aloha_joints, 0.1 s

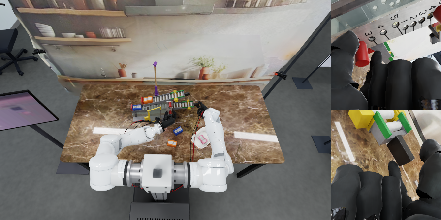R joints -71 -65 78 -77 70 45 -36, 596 -265 115, 95 33 -1, -1 7 100, 45, tips -3 -112 212, 9 -173 198, -24 -127 100, -12 -128 91, 9 -120 81. L joints 48 -73 0 -59 151 31 -9, 538 -54 97, 99 -1 -17, 4 -96 28, 33, tips -27 122 204, -16 159 196, -28 125 101, -16 123 93, 2 118 87. Camera -164 -33 1264, 53 1 -85, 3 -100 0
[0.833, -1.270, 0.004, -1.033, 2.634, 0.545, -0.155, 0.33, -0.027, 0.122, 0.204, -0.016, 0.159, 0.196, -0.028, 0.125, 0.101, -0.016, 0.123, 0.093, 0.002, 0.118, 0.087, -1.231, -1.126, 1.360, -1.352, 1.222, 0.784, -0.628, 0.47, -0.003, -0.112, 0.212, 0.009, -0.173, 0.198, -0.024, -0.127, 0.100, -0.012, -0.128, 0.091, 0.009, -0.120, 0.081]

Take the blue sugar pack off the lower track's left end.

[0.852, -1.236, 0.026, -1.108, 2.659, 0.502, -0.181, 0.36, -0.027, 0.122, 0.204, -0.015, 0.159, 0.196, -0.028, 0.125, 0.101, -0.016, 0.123, 0.093, 0.002, 0.118, 0.086, -1.279, -1.114, 1.376, -1.403, 1.238, 0.796, -0.638, 0.50, -0.003, -0.112, 0.212, 0.009, -0.173, 0.198, -0.024, -0.127, 0.100, -0.012, -0.128, 0.091, 0.009, -0.120, 0.081]
